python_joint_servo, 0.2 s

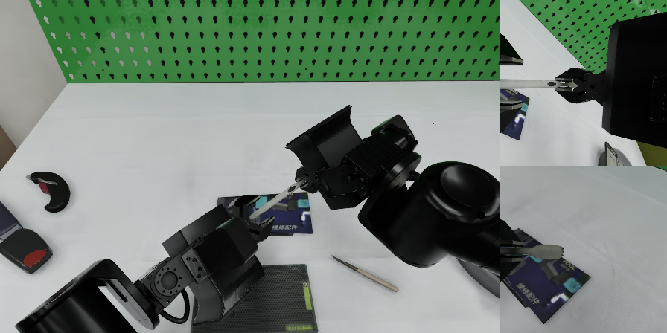R joints -40 -38 65 -110 -133 -24 -60, 515 -86 158, 53 27 -81, -62 -52 -58, 9. L joints 2 29 -34 -111 -11 11 -8, 443 4 157, 73 -65 -22, -64 -55 -53, 35. Camera 131 26 580, 70 -2 -71, -2 -100 1
right.servo_j([-0.702, -0.664, 1.135, -1.927, -2.320, -0.420, -1.054])
right.gripper.move(0.009)
left.servo_j([0.036, 0.498, -0.591, -1.943, -0.188, 0.196, -0.147])
left.gripper.move(0.035)

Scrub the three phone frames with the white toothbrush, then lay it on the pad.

right.gripper.move(0.000)
left.servo_j([0.014, 0.479, -0.602, -1.919, -0.192, 0.198, -0.150])
